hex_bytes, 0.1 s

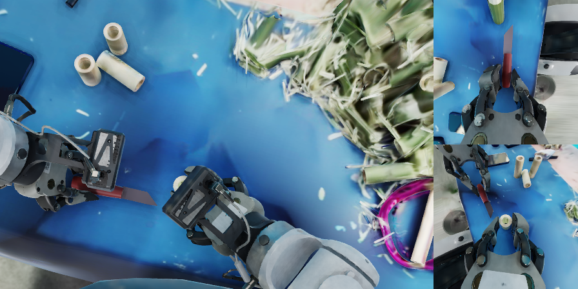R -42 931 139, -69 47 55, 63 -1 78, 26. L -168 955 146, 52 85 -9, -17 -1 -99, 20. Camera 995, 0 98 21, 100 0 0

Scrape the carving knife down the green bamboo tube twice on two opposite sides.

800800800800800800FFF82576C7F2800800800FFF
